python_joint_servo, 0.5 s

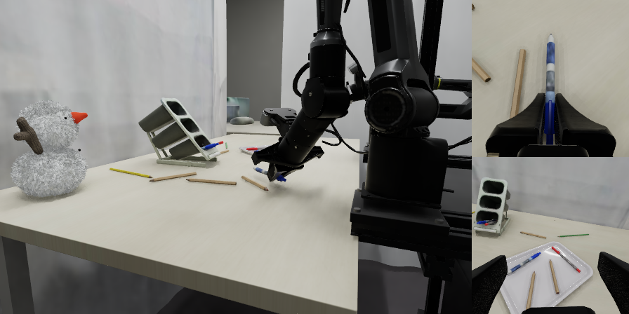R joints 5 -1 1 0 18 -10, 178 -275 197, 97 13 -22, 16 -98 15, 100. L joints -26 106 -8 15 -45 1, 221 148 27, 52 -45 -73, -65 -76 0, 11. Camera 43 771 181, 40 -90 -18, -91 -40 0
right.servo_j([0.085, -0.020, 0.009, -0.006, 0.319, -0.183])
right.gripper.move(0.100)
left.servo_j([-0.455, 1.850, -0.135, 0.256, -0.780, 0.016])
left.gripper.move(0.011)

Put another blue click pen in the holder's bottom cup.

left.servo_j([-0.632, 1.646, -0.628, 0.231, 0.026, -0.536])
left.gripper.move(0.004)
